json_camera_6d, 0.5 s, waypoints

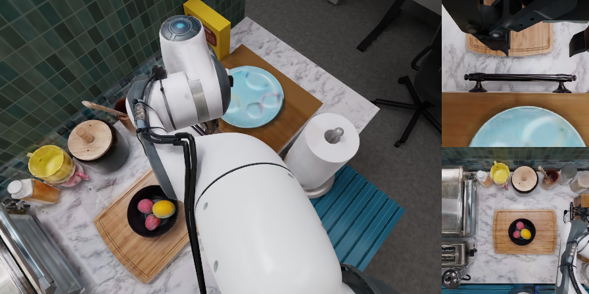R -67 -63 778, 0 35 94, -72 -65 25, 85. Camera 943, 0 -35 -93
{"arm": {"position": [-0.067, -0.063, 0.778], "rotation": [-0.694, 0.675, -0.251, -0.720, -0.648, 0.248], "gripper": 0.085}}

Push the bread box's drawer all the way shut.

{"done": true}
